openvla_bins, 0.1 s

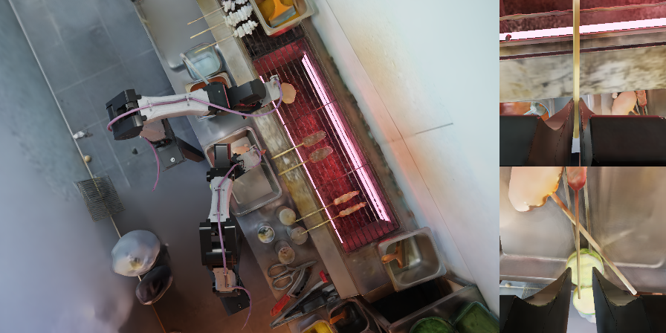R -67 18 1275, 29 -13 95, 53 84 -5, 20. L 16 -207 1120, 54 -16 83, 34 94 -4, 4. Camera 1364, 0 -5 -100

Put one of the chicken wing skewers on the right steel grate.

128 128 128 127 129 128 54 128 128 128 128 128 128 0
